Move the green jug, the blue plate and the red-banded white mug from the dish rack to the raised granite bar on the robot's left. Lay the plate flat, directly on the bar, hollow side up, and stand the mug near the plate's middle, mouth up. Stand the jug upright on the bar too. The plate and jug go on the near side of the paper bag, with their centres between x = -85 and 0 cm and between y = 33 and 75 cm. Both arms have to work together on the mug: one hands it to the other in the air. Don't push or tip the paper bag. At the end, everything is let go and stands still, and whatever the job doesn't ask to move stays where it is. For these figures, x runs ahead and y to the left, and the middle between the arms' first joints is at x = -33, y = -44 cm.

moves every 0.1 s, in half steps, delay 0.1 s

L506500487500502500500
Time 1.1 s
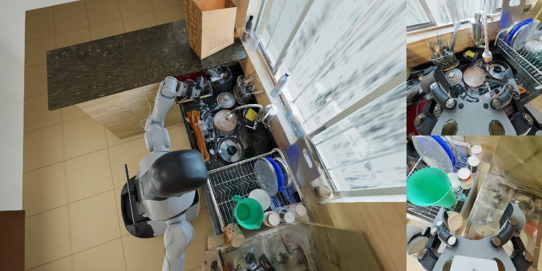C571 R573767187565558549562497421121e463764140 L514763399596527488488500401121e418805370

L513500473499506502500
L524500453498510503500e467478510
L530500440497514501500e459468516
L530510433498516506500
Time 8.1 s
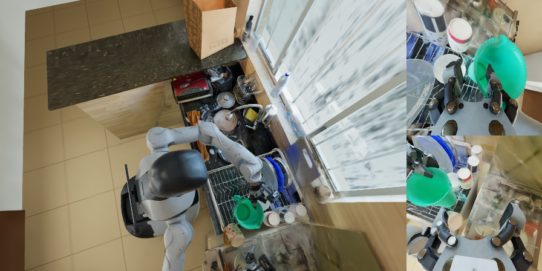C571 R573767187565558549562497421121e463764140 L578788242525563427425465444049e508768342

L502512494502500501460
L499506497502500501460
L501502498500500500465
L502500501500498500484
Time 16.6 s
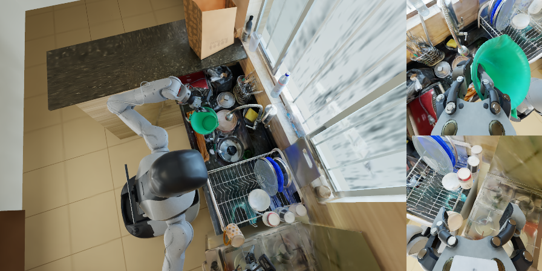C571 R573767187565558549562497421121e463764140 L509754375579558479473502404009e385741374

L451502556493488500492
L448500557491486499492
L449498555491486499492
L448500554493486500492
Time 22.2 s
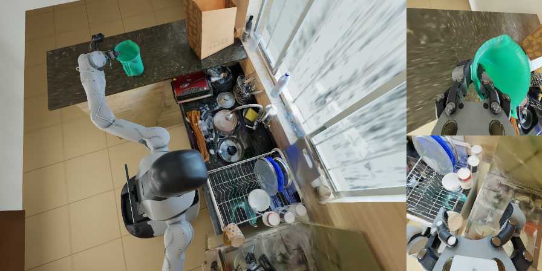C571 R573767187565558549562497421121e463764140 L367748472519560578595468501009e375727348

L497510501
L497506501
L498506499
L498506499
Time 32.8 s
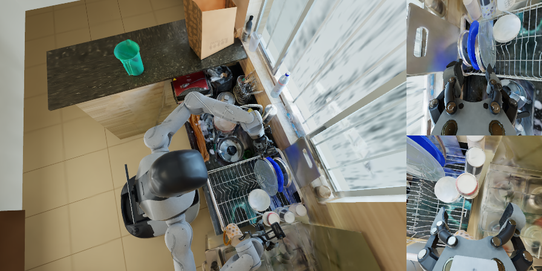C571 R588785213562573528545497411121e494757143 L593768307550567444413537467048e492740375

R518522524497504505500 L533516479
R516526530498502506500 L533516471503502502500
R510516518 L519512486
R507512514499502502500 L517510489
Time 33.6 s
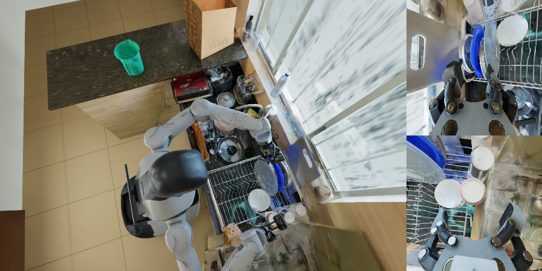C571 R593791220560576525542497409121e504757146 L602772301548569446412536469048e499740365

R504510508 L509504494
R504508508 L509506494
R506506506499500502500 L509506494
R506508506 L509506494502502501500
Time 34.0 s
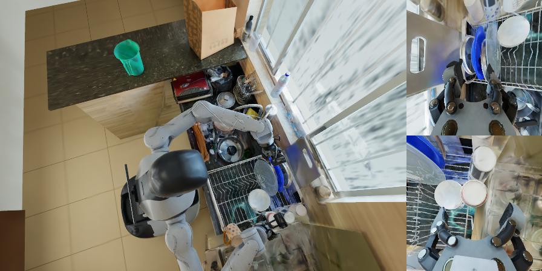C571 R593792221560576524541497409121e505757147 L604772299548569446412536469048e501740363

R502506504 L505506496
R501504503 L503504499
L502504501
L502504501
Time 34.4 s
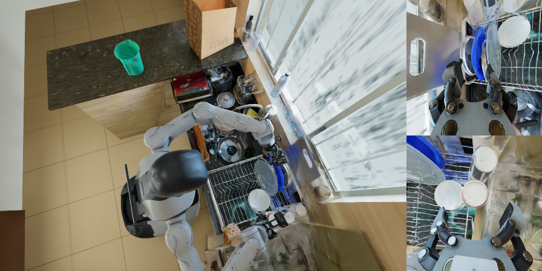C571 R594792222560577524541497409121e506757148 L604772299547569446412536469048e502740361

Le498490499
Le498490499
hold
hold
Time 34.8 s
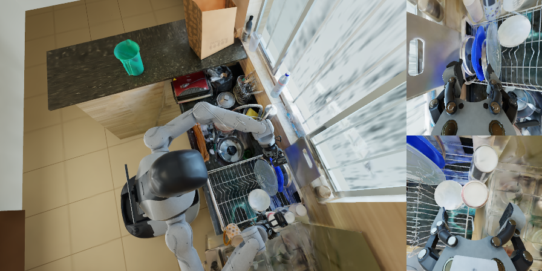C571 R594793222560577524541496409121e506757148 L604773299547570446412536470048e502739361

hold
R506512502 L504510493500500500489
R512522503 L510520488500500500489
R514534507 L515530481500500500483
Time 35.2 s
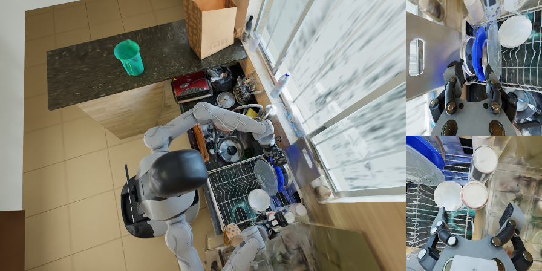C571 R595795222560576524541496409121e507757148 L605774298547570446412537470039e502740360

R518538509 L519534479501498498488
R518540509 L515530481500500500488
R518536509 L511526483500502500494
R516530508 L513524487
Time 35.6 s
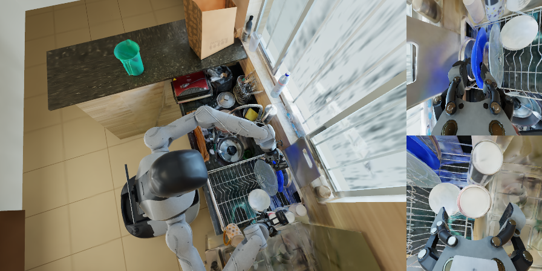C571 R599802224560576524541496409121e510758150 L609780294548569446412538470023e505742356

R514526507 L513524484
R513524506 L510520488
R514524507 L509518489
R513522506 L503510495
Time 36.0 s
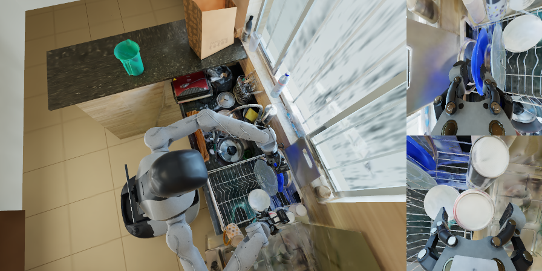C571 R602807225560576524541496409121e512759151 L611783291549569446413538469022e506744352

R510518507 L499506497
R505510503499500502460 L500502500500500500478
R501504503499500502460 L500502500500500500478e498488499
R499500502500500500460 L500502500500500500490e498488499
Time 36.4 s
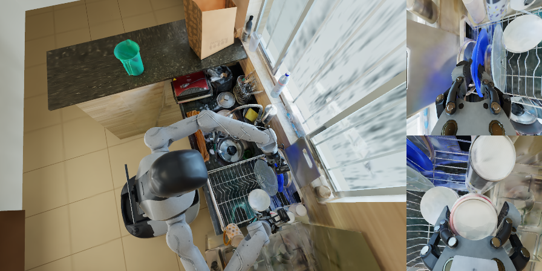C571 R604809226559577523541496409089e514760152 L611784291548569446412537470006e507744351

R500498500500500500460 L499502502502500501495
R498500499500500500460 L500502500502500501495
R498500499500500500460 L500502500500500500495
R500500500500500500460
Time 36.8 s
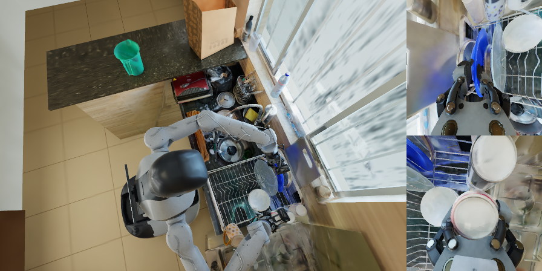C571 R604809226560577523541496409079e514759153 L611784291548569446412538470006e507743351

R500484500 L498486503
R499468502 L498470506
R502448504 L500454507
R506432506 L498446506
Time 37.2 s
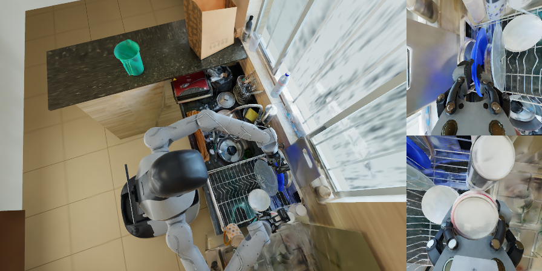C571 R603805225558578523540496409079e514759153 L611780293548570447412537470005e506741351

R506428506 L497442508
R506428506 L497440512
R507430504 L492436519498500496496
R506430506 L487436520500500493496
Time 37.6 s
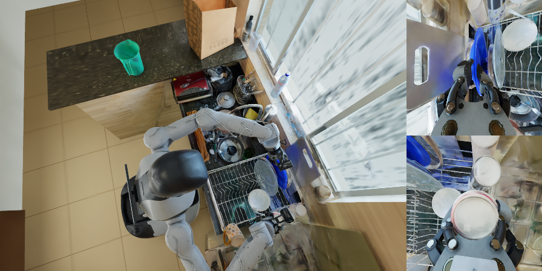C571 R603794226558578523541496409079e515756153 L610770296548570447412537470005e505736353

R506430506 L480436523501500491496
R506428506 L476438525502502489496
R506432506 L469436532502502487496
R506434506 L464434536502500487496
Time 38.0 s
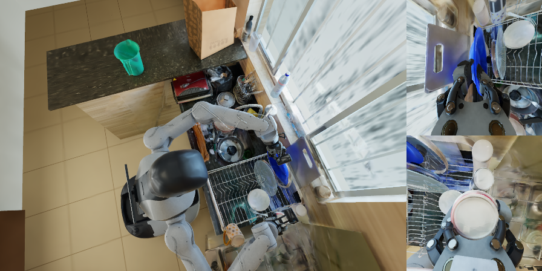C571 R603782226558578523540496409079e517754154 L605758302553567448415544470005e499731361

R505458503 L464440536503500488496
R505478503 L467450529502502489496
R503492502 L471462522501502491496
R503492502 L479472517500500493496
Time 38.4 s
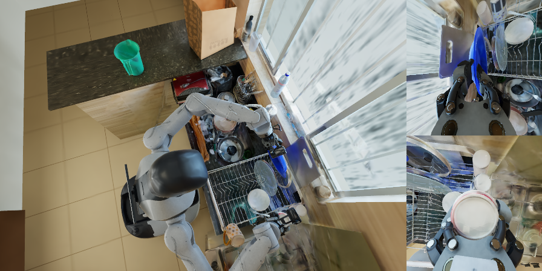C571 R603778226559577523541496409079e518752155 L599749309557564449418550471005e493728370

R503492502 L484476513502500494496
R503492502 L485478512
R502494501 L486478510501502496496
R502496501e497488498 L488482507499502494496
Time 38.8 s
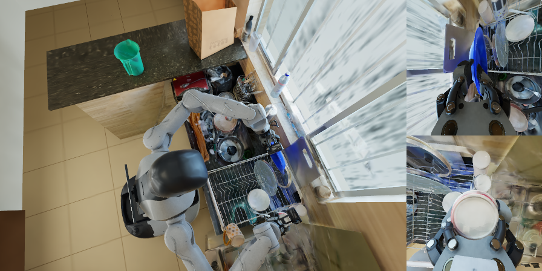C571 R603777227559577523541496409079e518752155 L596746312559563450420553472005e489727373

Re497488498 L491484503
L492486502
L492486502501500496496
L491486503
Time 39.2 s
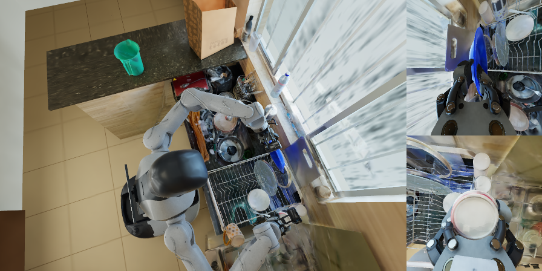C571 R604777227560577523541496409079e517751155 L595745313561562450421554472005e487727375

L491486503
L494488501
L497490498
L497492498e493488500
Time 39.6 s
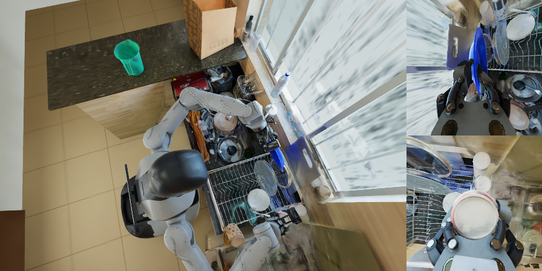C571 R603777227559577523541496409079e517751155 L594744314561562451421555472005e486727376

L497492498e493488500
L498496499
L499496497
hold
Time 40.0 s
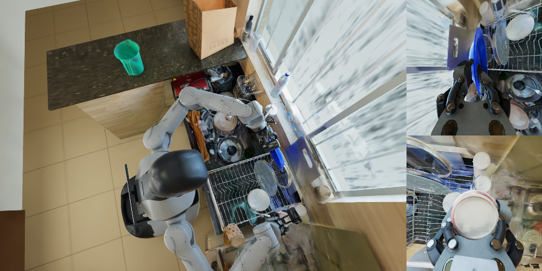C571 R603777227559577523541496409079e517751155 L593743313561562450422555472005e486726376

hold
hold
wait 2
L487494520497496498496
L473488537492492495496
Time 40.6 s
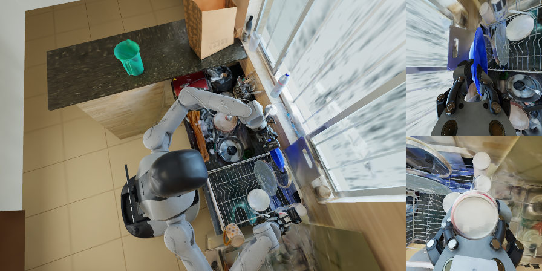C571 R603777227559577523541496409079e517751155 L593742314562561450422555471005e483726378

L462486551489488495496
L455486550489488495496
L454488551489490495496
L453492550488490497496
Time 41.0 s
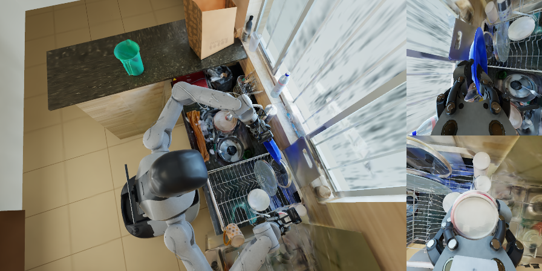C571 R603777227559577523541496409079e517751155 L584740325568554451427555460005e472729387

R498490506497496493490 L453494550487490498496
R498480511496494488490 L451498549487490498496e440536537
R495470523493488478490 L450500551484488499496e438540533
R494462527490484472490 L449504548484490499496
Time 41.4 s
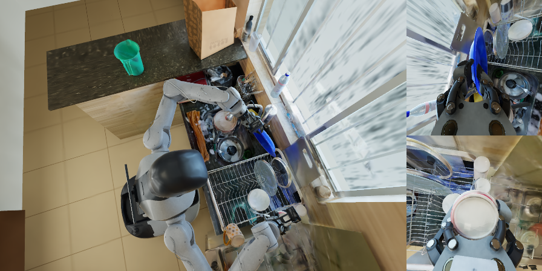C571 R604773228565572524544490411079e517750155 L575739336573548451431551448005e459734394

R491458535489482469490 L449506548486490500496
R490458537489482469490 L449506545484488502496
R486460543489482469490 L447506544483488501496
R486462546489482469490 L446506546483488501496
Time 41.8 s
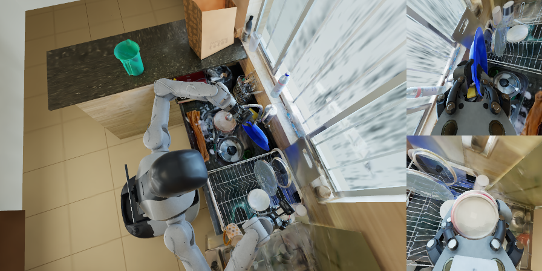C571 R602764236577557527550472418079e516750154 L564740345576543452436544437005e445740398

R484466549489480469490 L446506546483486501496
R482468553488480468490 L447506544483486501496
R480470556488482468490 L446506541480488501496
R478470560489480469490 L445506543480486501496
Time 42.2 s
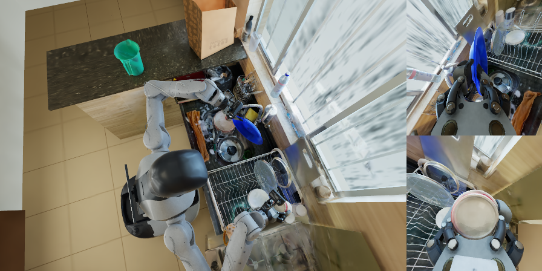C571 R600757245585540533550454427079e516750154 L553741354581537454442534426005e429745398

R477472561489480469490 L445508543480484501496
R477476561489482469490 L445510543480484501496
R474478565488480471490 L445510543478484500496
R474478565488480471490 L445510543477484502496
